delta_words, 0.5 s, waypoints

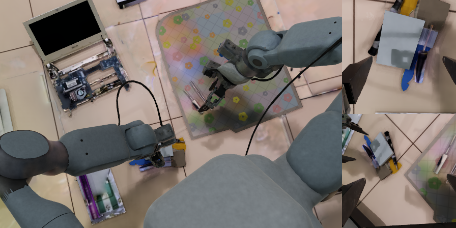R 105 1267 307, -47 84 -27, 38 47 80, 101. L -48 1369 167, 13 99 4, 38 -1 -92, 86. Camera 1467, 0 98 20, 100 0 0

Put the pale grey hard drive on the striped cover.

R left 1 up 2 near 4 tipaway 0 L right 14 down 41 away 15 cw 15 tipleft 1 close 1
